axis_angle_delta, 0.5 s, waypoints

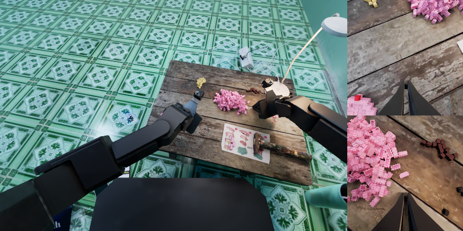R 575 -320 17, 52 21 -83, 36 -93 0, 5. L 507 -41 46, 46 -35 -82, -62 -79 -1, 5. Base. Camera 217 24 570, 50 1 -87, 0 -100 0

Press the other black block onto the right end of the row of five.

right position: -0.2 1.6 2.0; rotation: -0.11 -0.24 0.97 1.2; gripper: 0.2
left position: 4.9 5.5 2.9; rotation: -0.28 -0.80 -0.53 6.7; gripper: 0.1
base: 0.0 0.0 0.0
